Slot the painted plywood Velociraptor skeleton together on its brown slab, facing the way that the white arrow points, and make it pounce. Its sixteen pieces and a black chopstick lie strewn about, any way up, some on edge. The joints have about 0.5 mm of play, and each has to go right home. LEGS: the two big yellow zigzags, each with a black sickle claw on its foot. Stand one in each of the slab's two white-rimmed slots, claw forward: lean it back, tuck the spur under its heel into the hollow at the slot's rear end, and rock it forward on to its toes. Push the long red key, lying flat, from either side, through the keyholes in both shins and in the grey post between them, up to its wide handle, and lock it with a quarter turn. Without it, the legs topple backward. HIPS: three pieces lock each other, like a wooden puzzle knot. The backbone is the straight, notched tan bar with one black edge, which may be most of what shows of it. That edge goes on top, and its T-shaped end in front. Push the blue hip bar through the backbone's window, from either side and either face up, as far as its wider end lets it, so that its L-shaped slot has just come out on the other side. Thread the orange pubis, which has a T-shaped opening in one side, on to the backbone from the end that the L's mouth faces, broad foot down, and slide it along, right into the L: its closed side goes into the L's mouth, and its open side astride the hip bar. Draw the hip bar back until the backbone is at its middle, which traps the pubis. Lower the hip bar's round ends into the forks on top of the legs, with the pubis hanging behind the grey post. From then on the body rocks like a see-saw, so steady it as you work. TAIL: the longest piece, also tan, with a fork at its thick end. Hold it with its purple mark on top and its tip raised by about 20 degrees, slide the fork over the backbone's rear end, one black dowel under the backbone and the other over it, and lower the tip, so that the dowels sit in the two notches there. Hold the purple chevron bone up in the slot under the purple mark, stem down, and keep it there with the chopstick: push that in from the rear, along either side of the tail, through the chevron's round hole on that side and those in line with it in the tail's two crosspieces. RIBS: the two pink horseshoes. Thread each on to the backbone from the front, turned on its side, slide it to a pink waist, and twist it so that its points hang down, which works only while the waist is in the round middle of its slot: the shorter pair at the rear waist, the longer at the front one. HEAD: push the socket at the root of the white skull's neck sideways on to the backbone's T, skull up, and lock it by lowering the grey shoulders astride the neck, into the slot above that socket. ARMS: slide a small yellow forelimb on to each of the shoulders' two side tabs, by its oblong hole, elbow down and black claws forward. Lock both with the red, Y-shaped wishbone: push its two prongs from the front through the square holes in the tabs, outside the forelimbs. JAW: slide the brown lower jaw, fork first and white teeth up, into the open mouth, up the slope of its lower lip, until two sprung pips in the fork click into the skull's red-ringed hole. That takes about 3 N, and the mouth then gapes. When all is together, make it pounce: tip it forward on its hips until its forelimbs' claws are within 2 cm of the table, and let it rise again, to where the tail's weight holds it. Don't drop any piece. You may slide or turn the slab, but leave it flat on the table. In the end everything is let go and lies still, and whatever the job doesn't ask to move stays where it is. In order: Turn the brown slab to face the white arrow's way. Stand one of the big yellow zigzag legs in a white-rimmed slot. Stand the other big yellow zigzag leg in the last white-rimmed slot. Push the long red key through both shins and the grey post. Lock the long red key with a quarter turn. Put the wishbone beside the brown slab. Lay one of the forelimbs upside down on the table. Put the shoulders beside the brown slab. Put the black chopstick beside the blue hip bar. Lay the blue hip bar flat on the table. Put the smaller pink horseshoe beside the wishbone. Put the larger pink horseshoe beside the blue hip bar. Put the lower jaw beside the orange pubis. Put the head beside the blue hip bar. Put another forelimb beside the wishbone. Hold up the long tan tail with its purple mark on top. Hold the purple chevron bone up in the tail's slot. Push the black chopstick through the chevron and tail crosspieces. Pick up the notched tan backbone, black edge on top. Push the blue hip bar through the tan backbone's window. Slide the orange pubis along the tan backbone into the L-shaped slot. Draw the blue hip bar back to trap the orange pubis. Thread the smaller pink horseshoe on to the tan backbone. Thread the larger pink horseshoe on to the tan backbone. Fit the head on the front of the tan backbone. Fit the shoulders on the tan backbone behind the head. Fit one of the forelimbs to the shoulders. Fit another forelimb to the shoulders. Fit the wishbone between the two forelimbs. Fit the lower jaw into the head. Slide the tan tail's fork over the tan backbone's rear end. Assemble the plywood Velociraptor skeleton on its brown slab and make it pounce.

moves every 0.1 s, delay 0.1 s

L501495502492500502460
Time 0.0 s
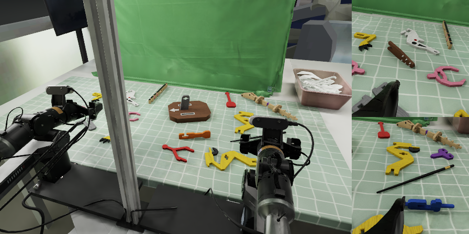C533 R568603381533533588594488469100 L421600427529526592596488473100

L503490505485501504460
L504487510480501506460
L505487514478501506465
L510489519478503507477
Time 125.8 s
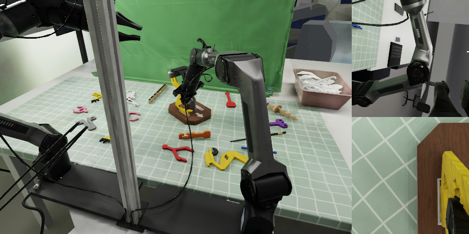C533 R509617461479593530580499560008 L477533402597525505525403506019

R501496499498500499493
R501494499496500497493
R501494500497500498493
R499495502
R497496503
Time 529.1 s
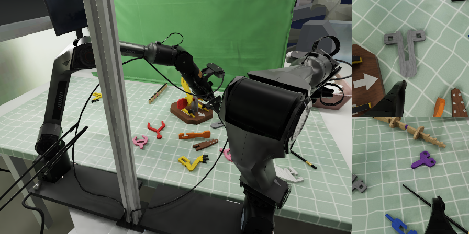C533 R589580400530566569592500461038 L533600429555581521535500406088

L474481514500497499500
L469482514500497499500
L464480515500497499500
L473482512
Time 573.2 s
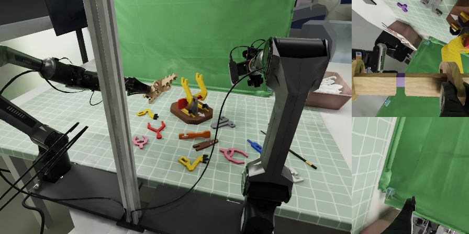C533 R573580463517543589479413546082 L476586427589534530456554571008

R530522507489510488500 L495504517517503509492
R524517506491508490500 L496503515514502507492
R526521503489510490500 L495504516515503508492
R528524502487510489500 L494504518518503509492
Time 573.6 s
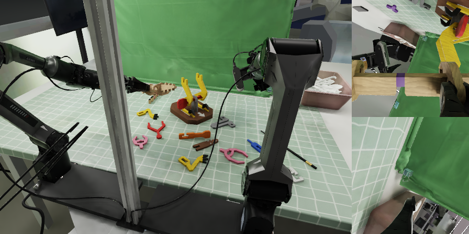C533 R582586464530549582475421557082 L475586431588535533455539580008

R521518502490508491500 L496503515514503508492
R522521498487508491500 L498503509508502505492
R523524496485509491500 L499502505503500503492
R525529493482509489500 L499502504
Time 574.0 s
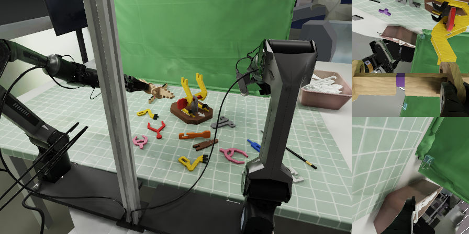C533 R590593464542556572474432568082 L474587434587535535455526586008

R526533490479510490500 L499503504
R524533487478509490500 L499502504
R521532485477509491500 L499502503
R517532482477508492500 L499502503
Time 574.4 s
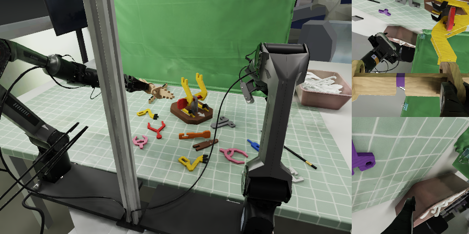C533 R598604460555564553476451584082 L474586434587535535455525586008

R514531481477507493500 L499502502
R508521487483504496500 L500502501
R505518487484504497500
R504516488485504498500
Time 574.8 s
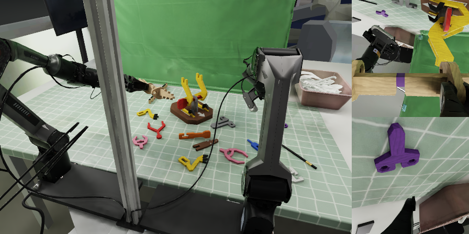C533 R603613454563570534481471594082 L474587435586536536454524586008

R504517487485504497500
R502513491489502498500
R501511492490501498500
R500509493491501499500
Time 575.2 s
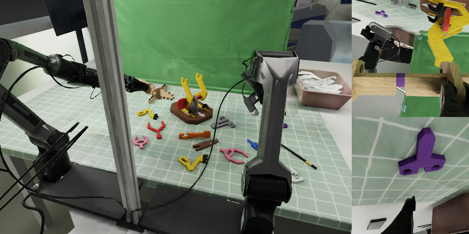C533 R605618450565573522485484598082 L474587435586536536454523586008

R500508493491501499500
R499508493491501499500
R499508494492501499500
R499508494492501499500
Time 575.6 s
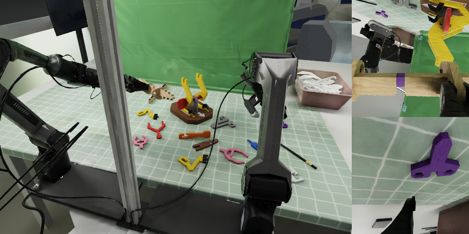C533 R605620447566574515486492599082 L474587435586536536454523586008

R499508494492501499500
R499506496493500499500
R498503498495500500500
R498502500497499500500
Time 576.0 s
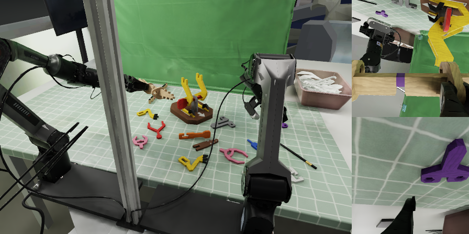C533 R606622445566574510488497599082 L474587435586536536454524586008

R498501501
R498501501
R498501501
hold
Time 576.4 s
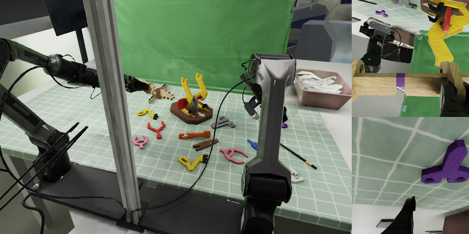C533 R606622445566575510487498599082 L474587435586536536454524586008

hold
hold
hold
hold
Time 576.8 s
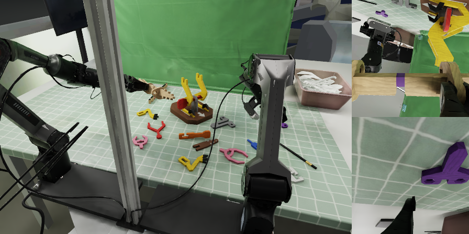C533 R605623446566575509487500599082 L474587435586536536454524586008

R506507501
R511513501
R510513502
R512512503
R512511504
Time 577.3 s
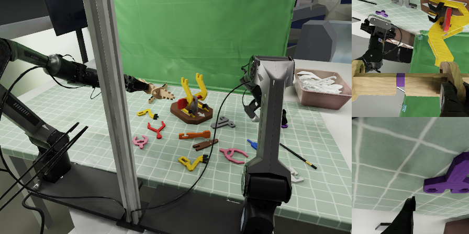C533 R606626445565575508487502599082 L474587435586536536454524586008

R512510504
R511509504
R509505503
R508504503
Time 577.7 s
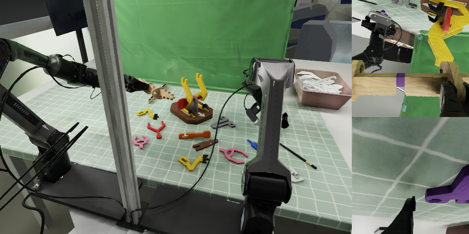C533 R609630446565575507487502599082 L474587435586536536454524586008

R507505503
R507507503
R507507503
R506504503
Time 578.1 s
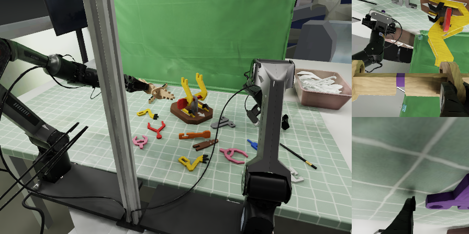C533 R610632446566575508486502599082 L474587435586536536454524586008

R505502502
R504502502
R504502501
R504502501
R504502501
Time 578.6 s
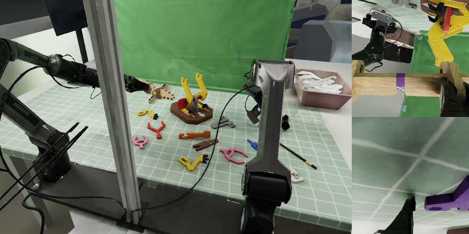C533 R611632446566575508486501599082 L474587435586536536454524586008

R503501501
hold
hold
hold
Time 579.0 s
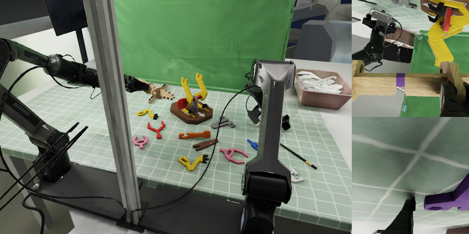C533 R611632447566575509486500599082 L474587435586536536454524586008

hold
R500501500500501500460
R500501499500501500460
R499501500500501500460
R498501500500500500460
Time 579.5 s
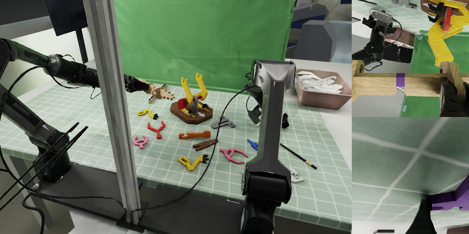C533 R612632447566574509487500599057 L474587435586536536454524586008

R498501500500500500460
R498501500500500500460
hold
hold
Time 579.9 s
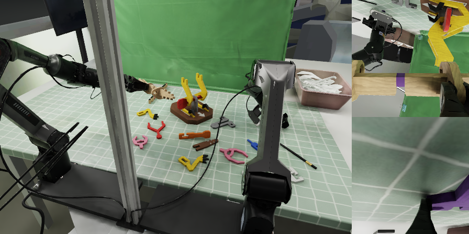C533 R612632447566574509487500599057 L474587435586536536454524586008

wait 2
R499488500
R499474500
R488470504505503503490
R477466509511506505490
R467468513516509508490
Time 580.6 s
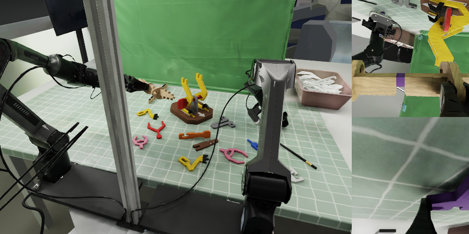C533 R610630447565576509488499599057 L474587435586536536454524586008

R461472514518511510490
R473478509514508507490
R472478508514509508490
R469477509515510510490
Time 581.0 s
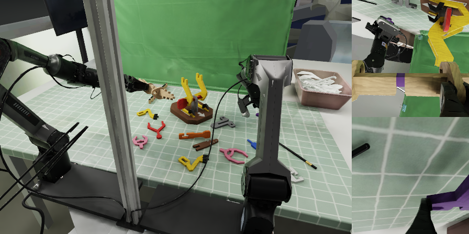C533 R598625451558580515498483599057 L474587435586536536454524586008

R475480506512508508490
R471479507512508509490
R466477508513509510490
R472479506511508509490
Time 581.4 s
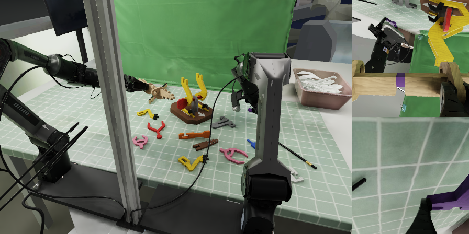C533 R589622453552583519510472596057 L474587435586536536454524586008

R470477506512508510490
R466475506513509511490
R472477505511508510490
R468476505511508511490
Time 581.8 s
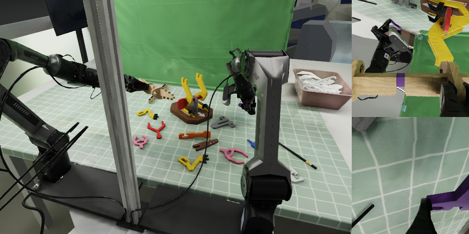C533 R579619454545586524522464591057 L474587435586536536454524586008

R464476504512509512490
R470476504511508511490
R468475503511508512490
R464475501510509513490
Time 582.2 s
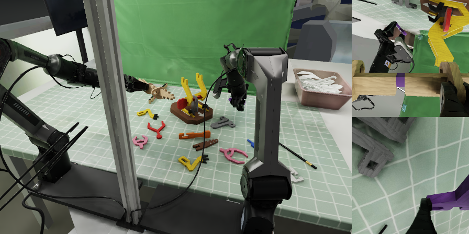C533 R568615455537588529534459584057 L474587435586536536454524586008

R470477501509508512490
R467476500509508513490
R463474499509508514490
R468475499508508513490
